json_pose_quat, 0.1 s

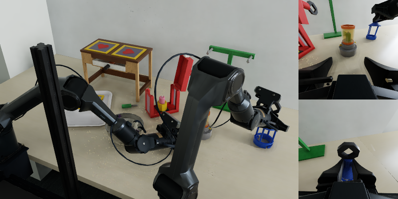R 455 -466 116, 83 -30 -46, -34 -94 0, 22. L 341 -214 24, 83 -46 -32, -48 -88 -1, 95. Camera -442 -448 706, 75 37 -54, 44 -90 0
{"right": {"position": [0.455, -0.466, 0.116], "rotation": [0.087, 0.842, -0.149, 0.511], "gripper": 0.022}, "left": {"position": [0.341, -0.214, 0.024], "rotation": [0.142, 0.784, -0.206, 0.568], "gripper": 0.095}}

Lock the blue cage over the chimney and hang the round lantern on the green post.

{"right": {"position": [0.456, -0.465, 0.121], "rotation": [0.088, 0.839, -0.147, 0.516], "gripper": 0.000}, "left": {"gripper": 0.096}}
